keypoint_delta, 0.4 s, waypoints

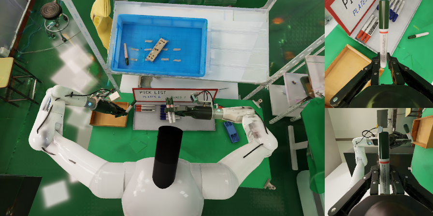R 34 915 308, -100 1 7, 1 100 0, 17. L -222 1074 346, 55 83 6, 50 -27 -82, 17. Camera 1247, 1 94 33, 100 -1 0

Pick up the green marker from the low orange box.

R500500500499515500499482500 L560468467556435511574442472
